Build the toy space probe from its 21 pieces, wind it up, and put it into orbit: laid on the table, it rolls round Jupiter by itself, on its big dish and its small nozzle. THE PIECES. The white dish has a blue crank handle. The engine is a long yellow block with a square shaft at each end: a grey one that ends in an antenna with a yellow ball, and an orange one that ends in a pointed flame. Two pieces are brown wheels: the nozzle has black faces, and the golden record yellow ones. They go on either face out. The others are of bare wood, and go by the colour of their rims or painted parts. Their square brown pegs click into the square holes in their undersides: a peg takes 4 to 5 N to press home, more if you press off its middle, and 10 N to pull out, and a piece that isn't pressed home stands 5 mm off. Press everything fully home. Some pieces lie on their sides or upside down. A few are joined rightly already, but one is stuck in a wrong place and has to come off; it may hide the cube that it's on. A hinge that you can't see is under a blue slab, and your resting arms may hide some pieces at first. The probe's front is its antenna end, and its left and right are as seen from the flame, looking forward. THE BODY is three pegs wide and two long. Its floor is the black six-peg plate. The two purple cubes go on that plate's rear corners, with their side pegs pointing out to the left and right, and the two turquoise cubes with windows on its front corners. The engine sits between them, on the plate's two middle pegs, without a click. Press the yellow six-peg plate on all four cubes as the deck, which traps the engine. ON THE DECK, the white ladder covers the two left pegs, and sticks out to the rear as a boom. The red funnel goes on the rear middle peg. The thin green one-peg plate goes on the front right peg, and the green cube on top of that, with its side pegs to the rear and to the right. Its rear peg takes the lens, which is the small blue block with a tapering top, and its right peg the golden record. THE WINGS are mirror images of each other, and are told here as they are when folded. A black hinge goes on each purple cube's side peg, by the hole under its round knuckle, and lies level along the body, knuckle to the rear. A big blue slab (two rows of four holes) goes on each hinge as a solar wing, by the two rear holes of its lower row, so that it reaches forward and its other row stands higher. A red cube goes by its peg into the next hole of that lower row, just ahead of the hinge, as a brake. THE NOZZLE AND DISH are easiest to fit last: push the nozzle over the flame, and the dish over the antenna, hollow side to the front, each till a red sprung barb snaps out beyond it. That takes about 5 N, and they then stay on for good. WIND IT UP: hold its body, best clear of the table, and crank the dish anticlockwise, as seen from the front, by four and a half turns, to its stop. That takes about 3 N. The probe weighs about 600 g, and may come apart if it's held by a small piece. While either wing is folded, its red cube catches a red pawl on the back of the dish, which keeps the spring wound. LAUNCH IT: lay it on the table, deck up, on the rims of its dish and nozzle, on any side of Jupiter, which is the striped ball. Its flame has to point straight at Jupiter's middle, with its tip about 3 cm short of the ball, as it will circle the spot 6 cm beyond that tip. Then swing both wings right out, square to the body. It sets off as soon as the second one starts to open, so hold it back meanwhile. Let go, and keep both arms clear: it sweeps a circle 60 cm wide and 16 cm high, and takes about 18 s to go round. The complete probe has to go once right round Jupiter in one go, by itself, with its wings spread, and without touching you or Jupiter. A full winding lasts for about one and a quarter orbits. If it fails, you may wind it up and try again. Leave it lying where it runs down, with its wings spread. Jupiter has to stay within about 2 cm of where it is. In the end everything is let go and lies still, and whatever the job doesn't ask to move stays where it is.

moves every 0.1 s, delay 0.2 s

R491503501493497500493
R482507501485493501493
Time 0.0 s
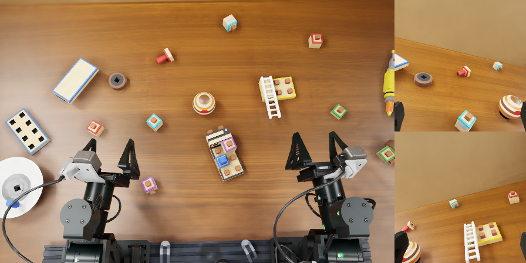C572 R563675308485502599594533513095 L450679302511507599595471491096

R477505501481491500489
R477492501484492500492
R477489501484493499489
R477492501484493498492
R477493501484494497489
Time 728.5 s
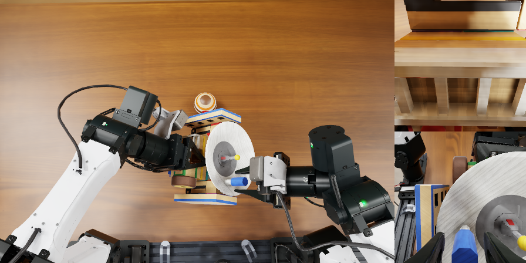C572 R517666279412548507506497600035 L497681291572569491569428492063

R500501500501501500473
R501500500500500500488
R501500500500500500492
R500499500500500500492
R500499499501500500492
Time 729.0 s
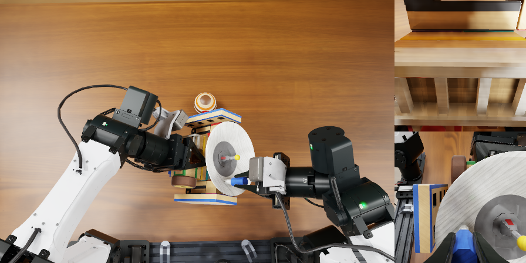C572 R517666280413548508507496600017 L497681291572569491569428492063

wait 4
R504506501499501499490 L501497500500500499490
R508511502499501498490 L502495500500500497490
R514518504499502496490 L502493500500501496490
R519522507500502496490 L503492499500501496490
R520522511501501497490 L504493497500502496490
R519521515502499497490 L503493496501503496490
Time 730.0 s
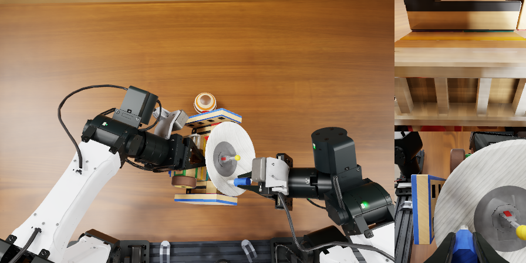C572 R521669280413549509509497600017 L497681291572569490568427492063

R513517512503499497490 L503494497501502496490
R511513513504498498490 L502495497501502497490
R511510514504499498490 L503494497500502497490
R510509515503499499490 L502495497500502497490
R508505514503499499490 L502495497500502497490
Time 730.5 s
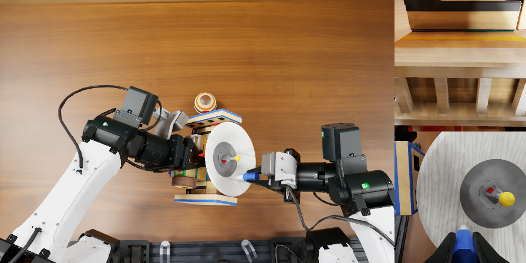C572 R525673284413549508508497600017 L497682291572569491569428492063

R506502514503499499490 L502495497500502498490
R505499514503500499490 L502495498
R505497514503500499490 L502495499
R505496515 L502494499501501498490
R504495516503500499490 L501494499
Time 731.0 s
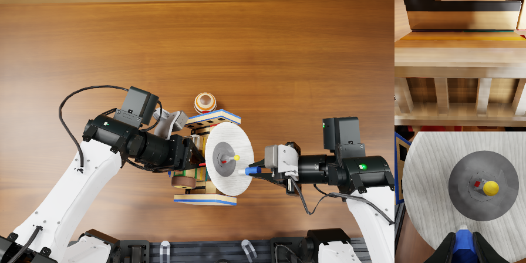C572 R526675287412548506506499600017 L496683291571570490570429493063

R504495514504501499490 L501494499
R503494512504501500490 L502493499501501497490
R503494510504501500490 L502493499501501497490
R503494510504501500490 L502493499501502497490
R503494510504501499490 L502493499501502497490
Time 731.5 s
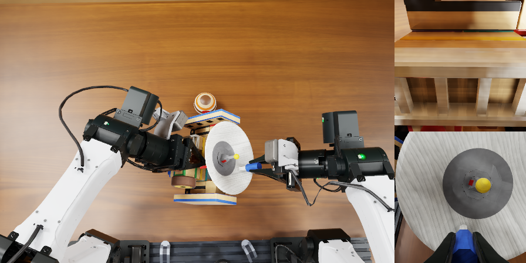C572 R526676289412548504505500600017 L496683291570570490570429494063

R503494509504501499490 L502493499501502497490
R502494508504501500490 L502494499502502498490
R501495506503500500490 L502494499
R500496504 L501495500
R500496502 L501495500
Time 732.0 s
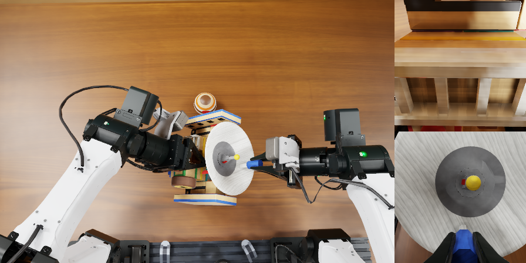C572 R527675291413549506506498600017 L497683291571570490569428493063

R499497500 L501496501
R499497500 L500496502
R499498499 L500497502
R499498499 L500497502
R499499498 L500497502
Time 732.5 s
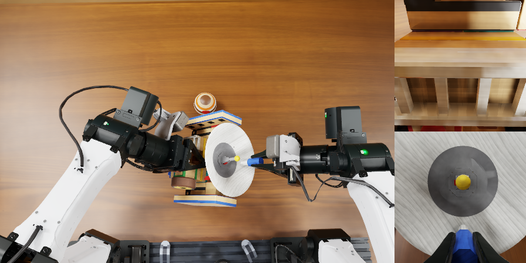C572 R527675292413549507506496600017 L497682290572569489569428492063

R499499498 L500498502
L500498502
L501499501
hold
hold
hold
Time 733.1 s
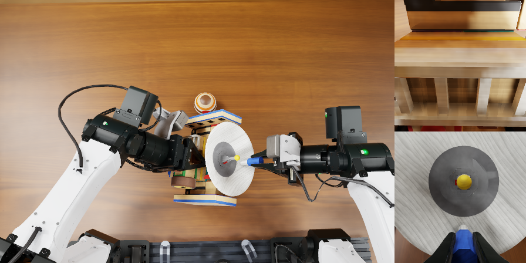C572 R527674292413548507506496600017 L497681290571569490569428492063

hold
R501500507500500499490 L502500498500501499490
R502499514501499498490 L502499496500502498490
R500495522 L502500495499503499490
R497492525502499500490 L503502494499503499490
R493489523 L502504494499503500490
R489486522502499501490 L501506494499503501490
R486483519 L499507495498502501490
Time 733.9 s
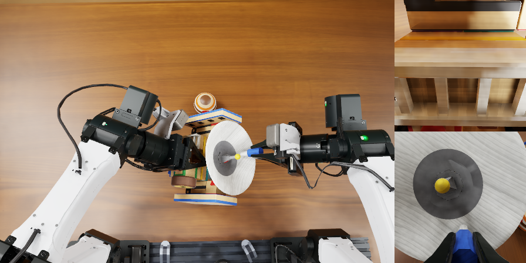C572 R527672298413548506505496600017 L497681291572569491569428491063

R483480516500499502490 L499508496498501502490
R480478511 L498509497498501502490
R478477507498499503490 L497510498498500503490
R476477500498499504490 L497510499497499504490
R475476496497498504490 L496511500497498504490
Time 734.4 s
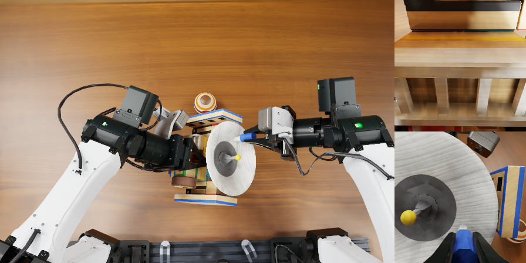C572 R521666304413548507504493600017 L497681291572569491569428491063

R476477489496498503490 L496510501497498504490
R476476484497498503490 L496509501497497503490
R478479478496498503490 L496509502497497503490
R479481475496497503490 L496508503497497503490
R482485471495497503490 L496508504497496503490
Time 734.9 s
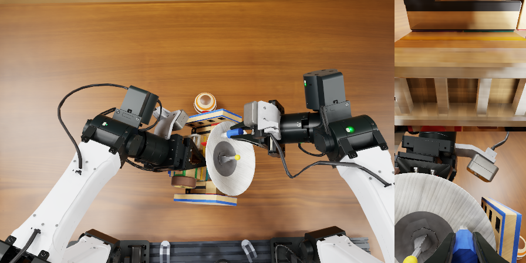C572 R514660302412548507504493600017 L497681291571570491569428491063

R484489469494498503490 L496507505497496503490
R488494467494498502490 L496506506497496502490
R491499466494498502490 L496506506498496502490
R495505466494498502490 L496506505498496502490
R498509466493498501490 L496505505498496502490
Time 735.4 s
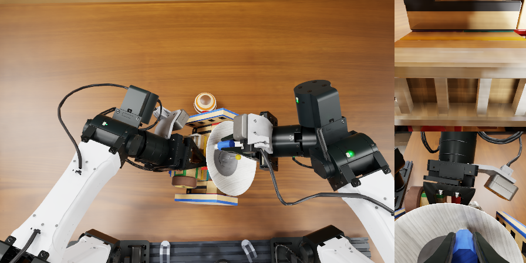C572 R510656294413549507504493600017 L497680291572569491568427491063

R502514468493499500490 L497504505498496501490
R505519470493499500490 L497503505499496501490
R508524474493500499490 L497502505499497501490
R511527478494501498490 L497501505499497500490
R514531483494501496490 L498500504
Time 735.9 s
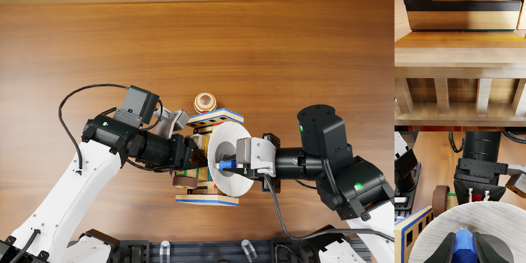C572 R512658284412547508505493600017 L498680290572568490568427491063

R517533487494502496490 L498499503499498499490
R519535493495502495490 L499499502499499498490
R521537498496502495490 L499498501
R522536504498502494490 L500498500500500498490
R523534508500501494490 L500498499
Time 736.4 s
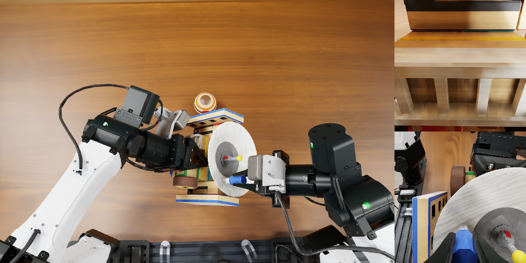C572 R518664279412548507506496600017 L498680290573568490568427492063

R521533513501500494490 L500499498500501498490
R520531516502499494490 L500499497500502498490
R514527513502499494490 L500500497
R512522514503499495490 L499501497
R511518514503499496490 L500501496499502498490
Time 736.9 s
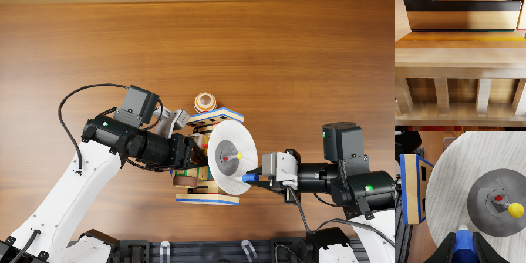C572 R524670283413548507507497600017 L497680291572569491568427492063

R510516513501499496490 L500501496
R507513512502499497490 L500502496499502499490
R506509511502499497490 L500502496
R505508512 L500503497498501499490
R504506511 L500503497
